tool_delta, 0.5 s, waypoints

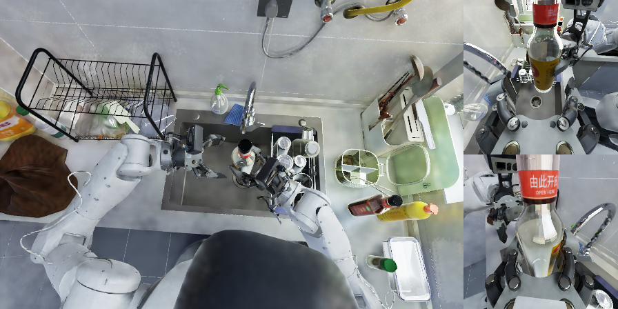R 21 638 206, -80 -5 60, 60 0 80, 69. L -20 641 203, 98 20 4, 4 1 -100, 97. Camera 931, 0 95 32, 100 0 0

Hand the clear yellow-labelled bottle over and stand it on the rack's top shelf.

R518500502500501500459 L482497503500499499501
